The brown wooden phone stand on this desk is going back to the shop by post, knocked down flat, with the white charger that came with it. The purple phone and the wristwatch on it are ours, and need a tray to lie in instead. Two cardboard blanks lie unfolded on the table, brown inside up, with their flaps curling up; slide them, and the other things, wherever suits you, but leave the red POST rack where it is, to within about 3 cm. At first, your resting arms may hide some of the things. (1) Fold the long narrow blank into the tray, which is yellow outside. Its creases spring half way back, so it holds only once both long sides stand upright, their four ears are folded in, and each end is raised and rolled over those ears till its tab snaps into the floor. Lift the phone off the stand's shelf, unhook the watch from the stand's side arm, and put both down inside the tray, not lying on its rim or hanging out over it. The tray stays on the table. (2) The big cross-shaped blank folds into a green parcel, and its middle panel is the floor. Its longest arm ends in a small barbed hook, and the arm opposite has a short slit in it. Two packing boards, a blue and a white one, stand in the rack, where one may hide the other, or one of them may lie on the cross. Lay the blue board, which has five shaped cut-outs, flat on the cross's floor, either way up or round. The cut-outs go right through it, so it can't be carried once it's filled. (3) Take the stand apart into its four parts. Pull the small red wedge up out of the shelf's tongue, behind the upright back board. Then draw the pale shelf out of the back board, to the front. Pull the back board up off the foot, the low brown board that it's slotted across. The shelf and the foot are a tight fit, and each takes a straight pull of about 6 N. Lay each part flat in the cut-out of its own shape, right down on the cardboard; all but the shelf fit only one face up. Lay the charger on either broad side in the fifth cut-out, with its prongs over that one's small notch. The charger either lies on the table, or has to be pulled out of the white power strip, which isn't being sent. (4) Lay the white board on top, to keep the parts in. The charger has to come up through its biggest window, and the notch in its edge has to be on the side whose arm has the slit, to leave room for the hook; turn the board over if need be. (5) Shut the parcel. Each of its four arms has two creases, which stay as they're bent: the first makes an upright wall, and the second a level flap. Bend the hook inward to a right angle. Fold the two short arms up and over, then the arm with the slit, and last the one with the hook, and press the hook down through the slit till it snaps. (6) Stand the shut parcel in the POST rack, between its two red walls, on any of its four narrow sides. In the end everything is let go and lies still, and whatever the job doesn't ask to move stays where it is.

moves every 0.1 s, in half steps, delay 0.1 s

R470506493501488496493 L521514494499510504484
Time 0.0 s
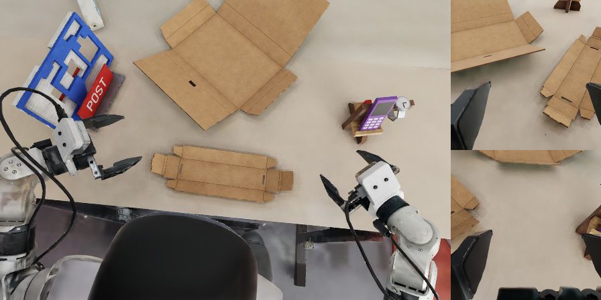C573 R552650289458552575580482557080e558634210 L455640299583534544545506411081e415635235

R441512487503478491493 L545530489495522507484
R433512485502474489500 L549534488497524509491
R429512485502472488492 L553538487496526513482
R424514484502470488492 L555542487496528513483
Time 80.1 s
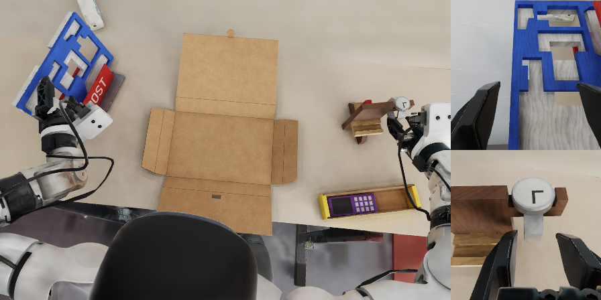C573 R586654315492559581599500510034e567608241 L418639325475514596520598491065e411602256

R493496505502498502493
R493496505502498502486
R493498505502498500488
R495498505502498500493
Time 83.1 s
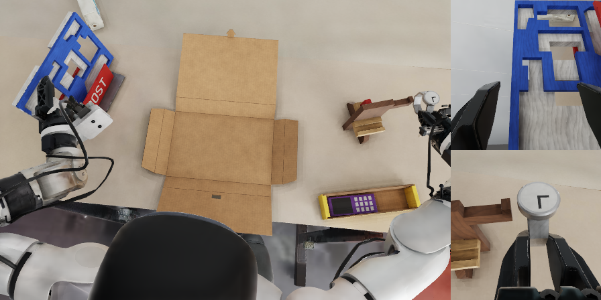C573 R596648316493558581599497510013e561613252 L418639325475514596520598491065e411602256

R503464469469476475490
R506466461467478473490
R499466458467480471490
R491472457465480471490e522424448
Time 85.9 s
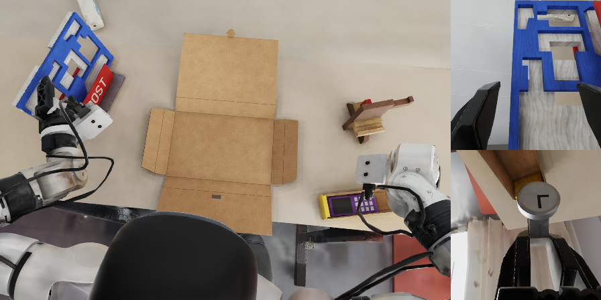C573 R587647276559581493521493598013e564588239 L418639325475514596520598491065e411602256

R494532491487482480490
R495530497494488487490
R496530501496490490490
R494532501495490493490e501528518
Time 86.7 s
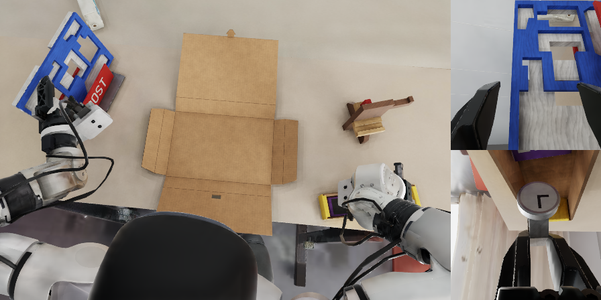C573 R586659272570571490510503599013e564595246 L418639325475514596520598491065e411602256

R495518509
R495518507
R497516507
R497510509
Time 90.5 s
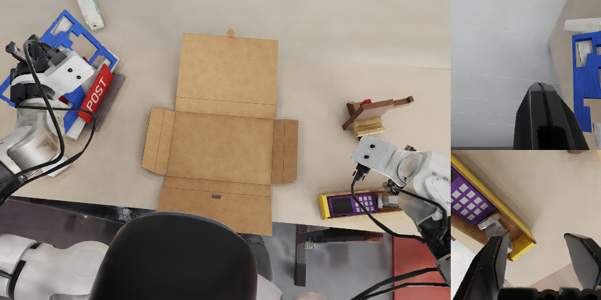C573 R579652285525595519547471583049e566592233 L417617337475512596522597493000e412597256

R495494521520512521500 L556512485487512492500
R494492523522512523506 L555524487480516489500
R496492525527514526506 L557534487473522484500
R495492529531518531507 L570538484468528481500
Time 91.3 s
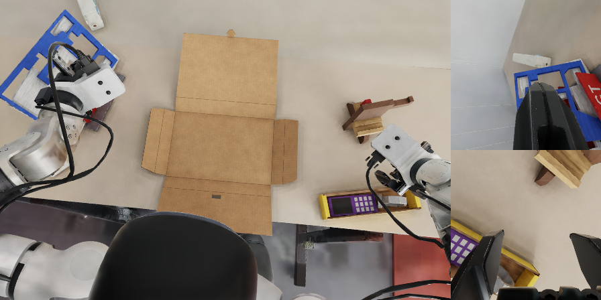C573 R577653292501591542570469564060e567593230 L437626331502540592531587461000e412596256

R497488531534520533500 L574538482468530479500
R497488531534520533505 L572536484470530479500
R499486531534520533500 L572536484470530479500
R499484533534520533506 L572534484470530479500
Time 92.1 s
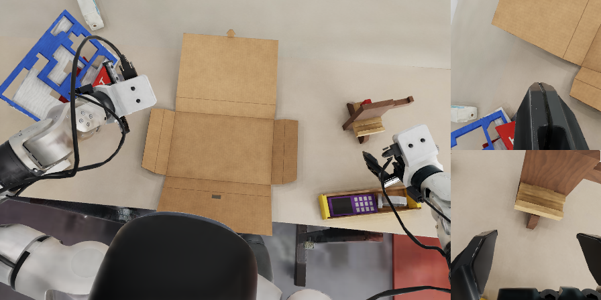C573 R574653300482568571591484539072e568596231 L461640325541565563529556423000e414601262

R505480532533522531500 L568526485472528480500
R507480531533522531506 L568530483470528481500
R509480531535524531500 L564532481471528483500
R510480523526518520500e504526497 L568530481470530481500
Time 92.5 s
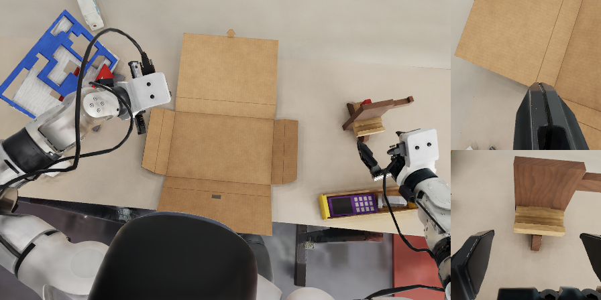C573 R573652304479552583596496527078e568600233 L472645322558568544522539411000e417606268

R512480514516510510500e503516491 L566530481470530481500
R512472514512504500500 L566530481470528481500
R510472514510502498500 L566528481470528481500
R509484507 L568528481470530481500
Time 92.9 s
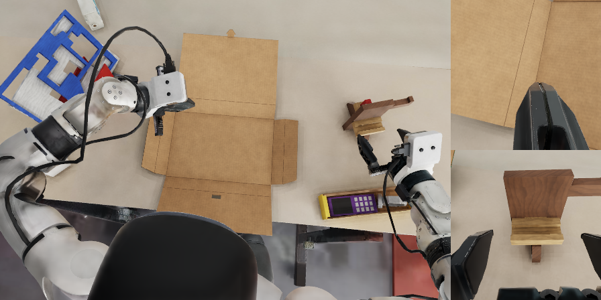C573 R574652306481544588598502521079e569603233 L483651319571567521510520403000e423612274

R509490503 L566528481470530481500
R506494501 L544518487480520487500
R506494501 L533520489486514490500
R506496501 L529520489489514492500
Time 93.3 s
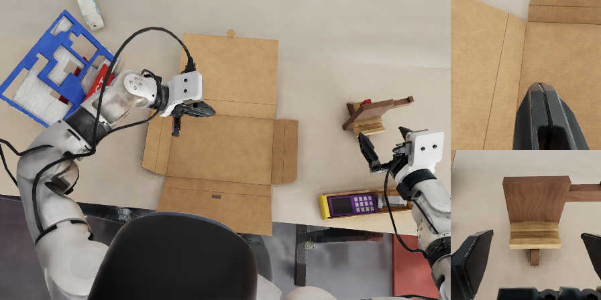C573 R574650306481543588598501521079e569603233 L492656318579562502499505400000e431618279

R504498499 L534522486488516490500
L519526491491510493500
L511522494497506496500
L507520493
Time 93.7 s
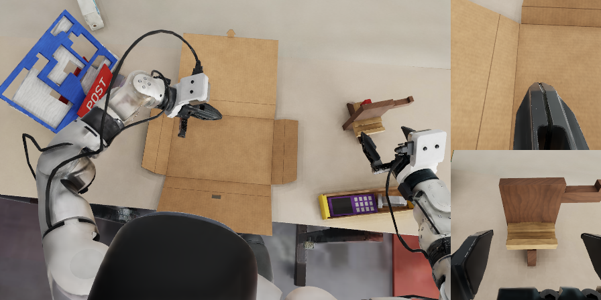C573 R575650306482543588598500520079e569603232 L496660317581558495494500400000e436621280

L509516492
L511514492497506496500
L511514490497506496500
L511514490
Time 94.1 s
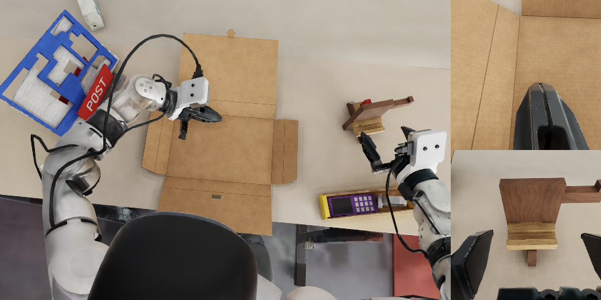C573 R575650306482543588598501520079e569603232 L496664317581558495494500400000e437623280

L509508490
L511502490
L509500490
L511498490
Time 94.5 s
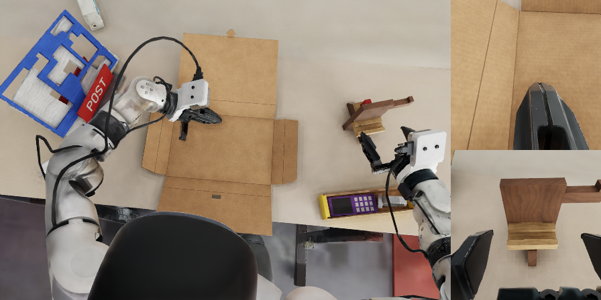C573 R575650306482543588598501520079e569603232 L496666317581558495494500400000e438624280

L511498490
L511498490
L509496492
L507496495
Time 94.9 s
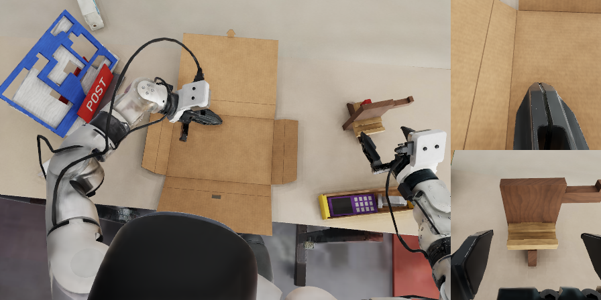C573 R575650306482543588598501520079e569603232 L496666316581558493492499400000e438624280

L504496499
L504496499
L502496502
hold
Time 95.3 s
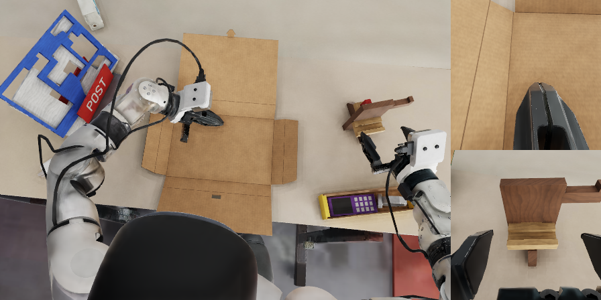C573 R575650306482543588598501520079e569603232 L497666316581558492491499400000e438624280

hold
hold
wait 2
L471492507507488507514
L443482511514478514508
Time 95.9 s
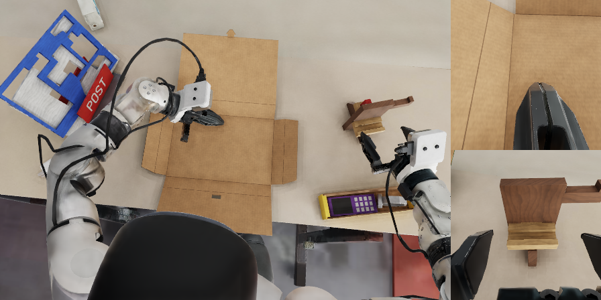C573 R575650306482543588598501520079e569603232 L496665316581558493492500400002e437624280

L450486506512480512500
L456486503512480512500
L445480509514476512500
L447484511512480510500
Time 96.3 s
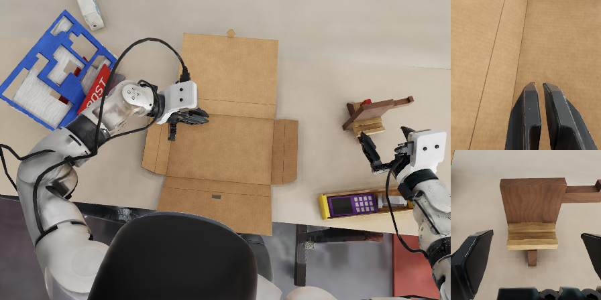C573 R575650306482543588598501520079e569603232 L487663318576565508504508400007e429619277

L451482508514480510510
L441480512516476514510
L447484513514478512506
L451482510514480512506
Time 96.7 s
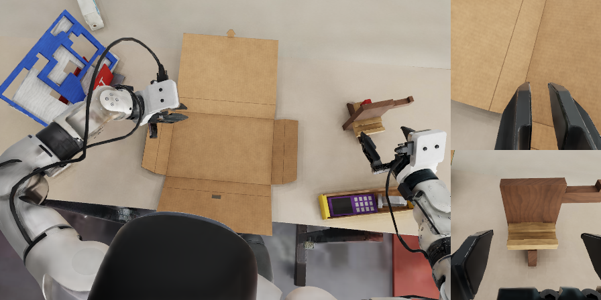C573 R575650306482543588598501520079e569603232 L476659320568569523516517403016e421614272

L439480514516474514506
L445484511514478512500
L447482511514478512506
L436480515517476515506
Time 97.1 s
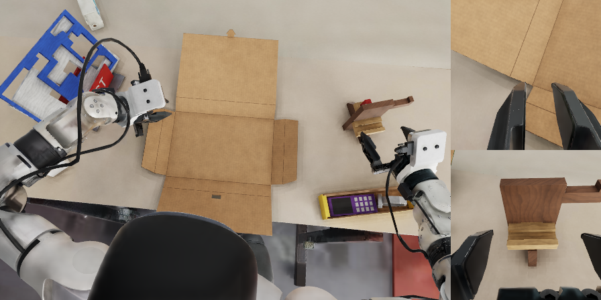C573 R575650306482543588598501520079e569603232 L468656321560571537526527407023e417610267

L441484514514478514500
L443482513514478512506
L434480515516474514506
L439482514514478514500
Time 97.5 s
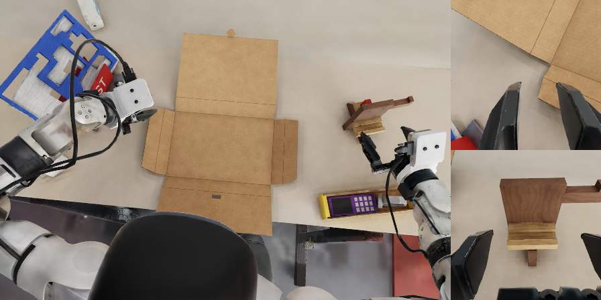C573 R575650306482543588598501520079e569603232 L458653323549572550535536414031e414606263

L441482512514478514506
L432480515517474517506
L439482512514478514500
L439482512516478514506
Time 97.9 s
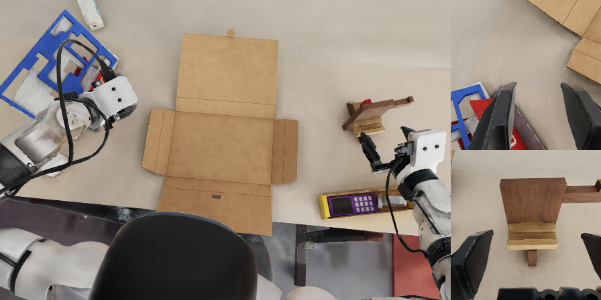C573 R575650306482543588598501520079e569603232 L448650325535571562542547422038e412602259

L427478514519474517505
L441480512514480514500
L439480512514478514506
L425478514517474517506
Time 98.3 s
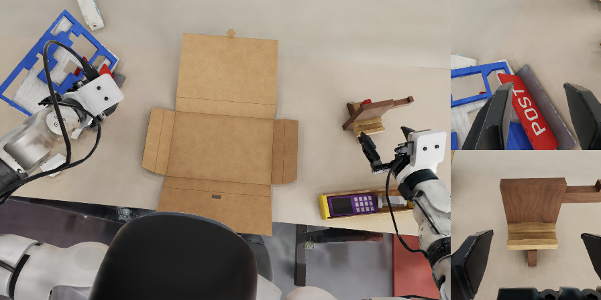C573 R575650306482543588598501520079e569603232 L439647327523567571547556432044e411599256

L435482511515478516500
L433482511515476516507
L423480511517472519506
L432484507513478516500
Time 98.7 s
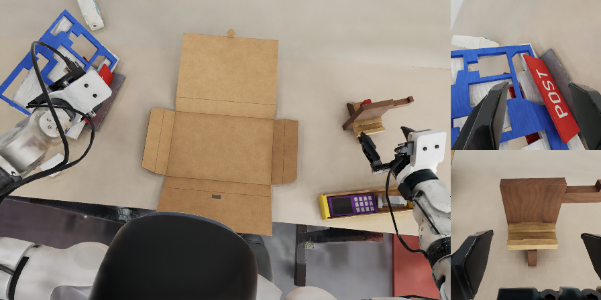C573 R575650306482543588598501520079e569603232 L430643329509561579550565444052e411597254

L434486507511478516506
L435484509513478516506
L430484507513476518500
L448490504508482513500
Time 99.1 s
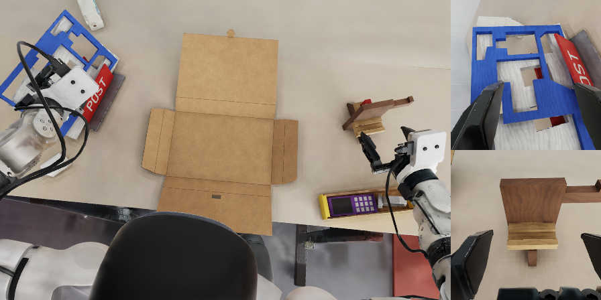C573 R575650306482543588598501520079e569603232 L422640330495555583551573455059e411596253

L452490502506484511506
L454490502506486511506
L456490503508486511500
L458490503506488511500
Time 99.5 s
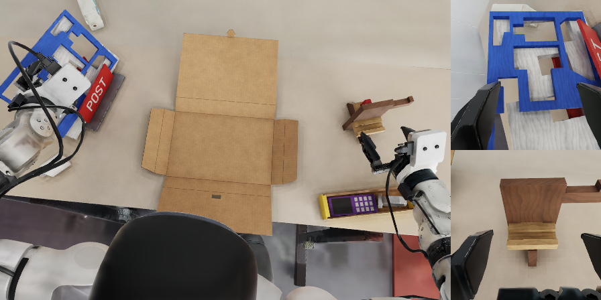C573 R575650306482543588598501520079e569603232 L416639331487551585551577462065e411596253

L462492500506488509500
L465494500506490509500
L465494500506490509500
L466494502504490510500
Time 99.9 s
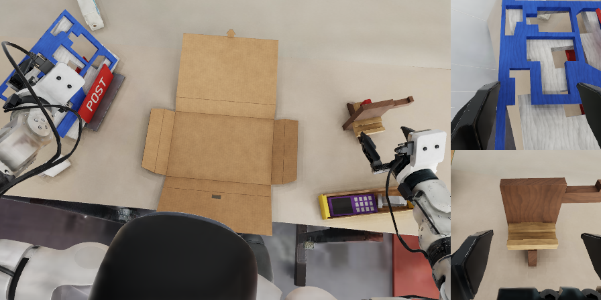C573 R575650306482543588598501520079e569603232 L413637332482548586551579467065e411596253

L470494501503492508500
L476496500501494508500
L482496499501496506500
L484496499501496506500
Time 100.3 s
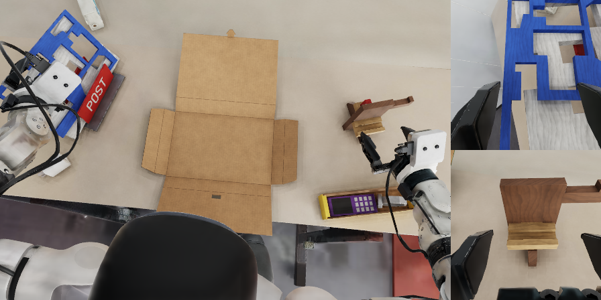C573 R575650306482543588598501520079e569603232 L411637332479547586551580469065e411596253

L484496499501496506500
L484496499501498506500
L488496500
L492494501
L498496502
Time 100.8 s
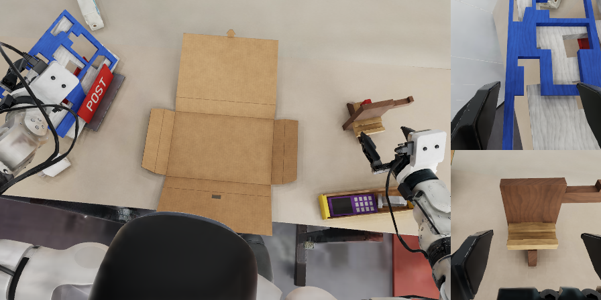C573 R575650306482543588598501520079e569603232 L409637331477547585550581469065e411596253

hold
hold
hold
hold
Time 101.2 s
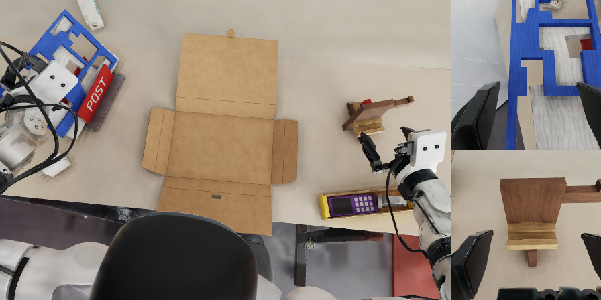C573 R575650306482543588598501520079e569603232 L409637332477546586549582470065e411596253

L494504515500496498500
L490508528498494498500
L490508528498494498500
L490504524
L491504522500496500500
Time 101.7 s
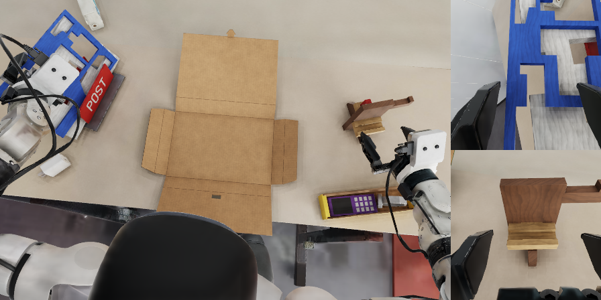C573 R575650306482543588598501520079e569603232 L408639335475548584551580470065e411600256

L493504521
L495502517
L496502515
L501504516
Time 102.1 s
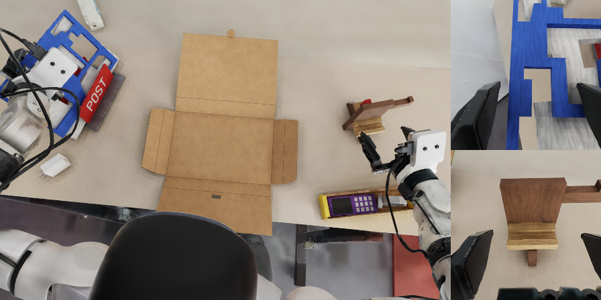C573 R575650306482543588598501520079e569603232 L406640338473548584551580470065e412602259

L501506516
L501506516
L500504510
L498504502
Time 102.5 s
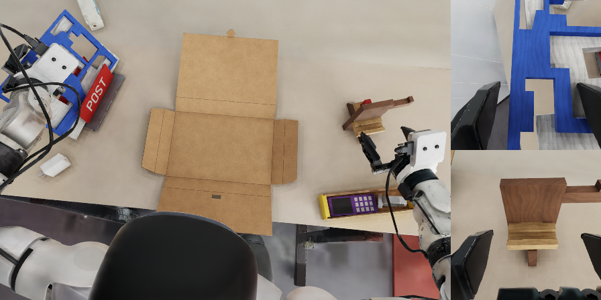C573 R575650306482543588598501520079e569603232 L406640341475547585552580471065e413604260

L498504498
L498504498
L498504498
L498504498
L498504498
L498504498
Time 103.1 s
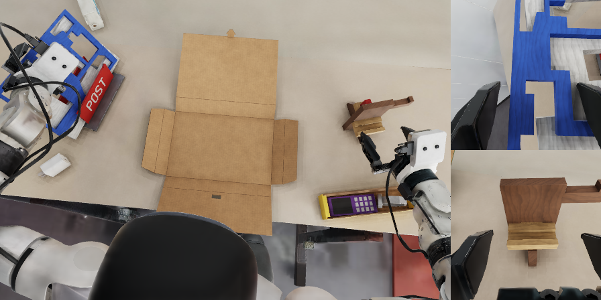C573 R575650306482543588598501520079e569603232 L406640341475547585552580471065e413604260

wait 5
L498504500
L496506499
L496506499
L496508499
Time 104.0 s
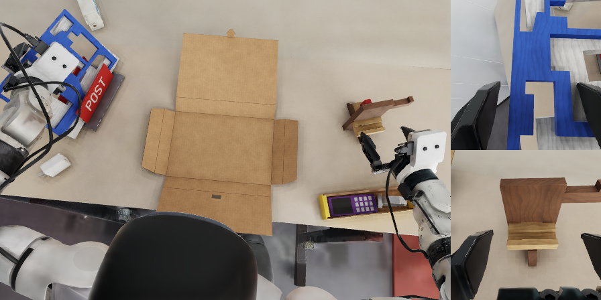C573 R575650306482543588598501520079e569603232 L406640342475547585552581471065e413604261

L495508497
L495508497
L497508496496498501468
L497508496496498499468
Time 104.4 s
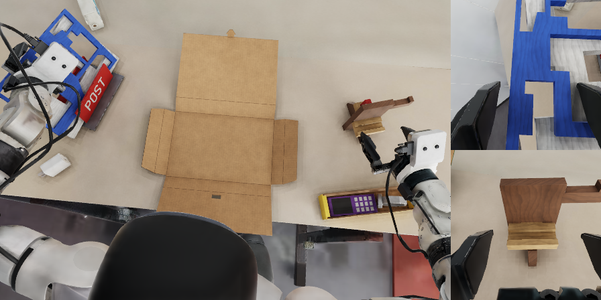C573 R575650306482543588598501520079e569603232 L406640342475546585552581471059e413604261

L495502497498498500480
L497506496496500499485
L497504496498500498485
L497504496498500500485
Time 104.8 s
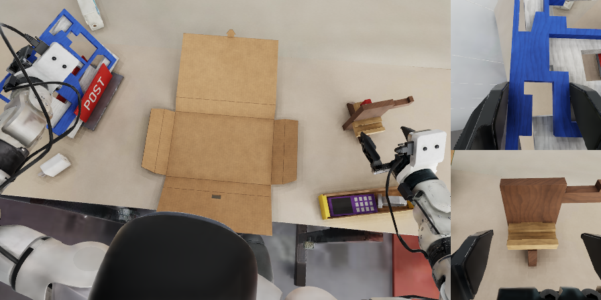C573 R575650306482543588598501520079e569603232 L406640342474546585551581471049e413604261

L497502496
L497502496
L497502496
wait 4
L492486503
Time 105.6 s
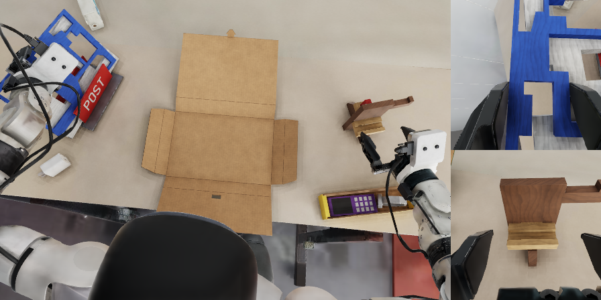C573 R575650306482543588598501520079e569603232 L406640342475546585551581471049e413604261

L485472509
L478458514
L479446518
L475434522509500503490
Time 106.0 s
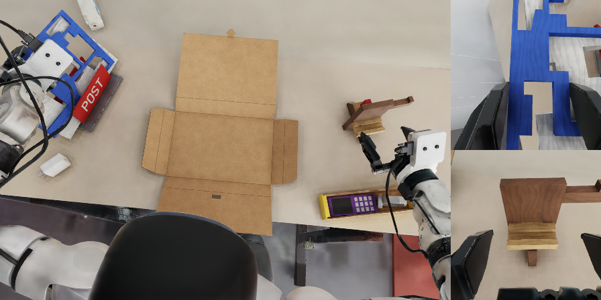C573 R575650306482543588598501520079e569603232 L404640341475552582553578466049e413603261

L476428526511500502490
L482424525512500502490
L488424524512502502490
L530422511511506502490
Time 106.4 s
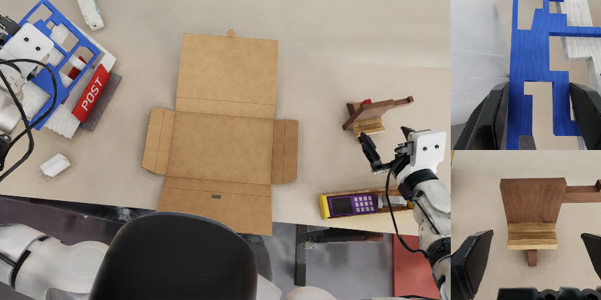C573 R575650306482543588598501520079e569603232 L398632343472552581553578467049e413601261

L565416500510508500490
L594442491503516495490
L604466491498524490490
L586482494498524490490
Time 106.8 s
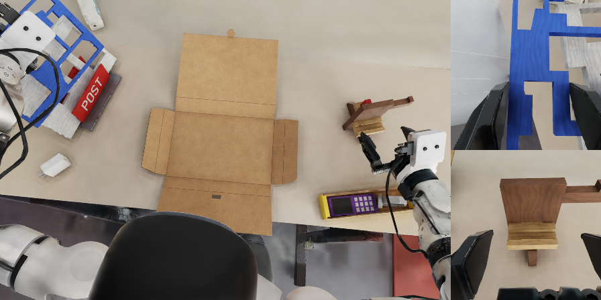C573 R575650306482543588598501520079e569603232 L406625340474555580553577464049e414598261

L585488496498528488490
L591494497497532484490
L585492500498530486490
L589494500497532484490
